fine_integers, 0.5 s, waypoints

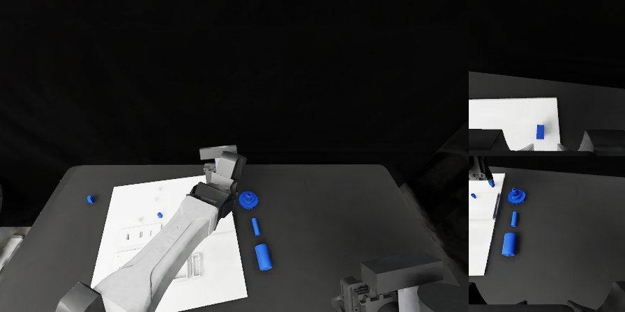R 254 -201 165, 68 11 -72, 15 -99 -1, 49. L 565 42 66, 77 9 -63, 12 -99 1, 30. Camera 217 17 621, 65 -3 -76, -2 -100 2
25419,-20138,16483,-28521,-2127,-11447,4929,56465,4244,6558,-27901,-1737,-13366,2982

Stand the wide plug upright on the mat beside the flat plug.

25418,-20139,16480,-28528,-2128,-11438,4910,58718,5055,2596,-28077,-1516,-12967,3002
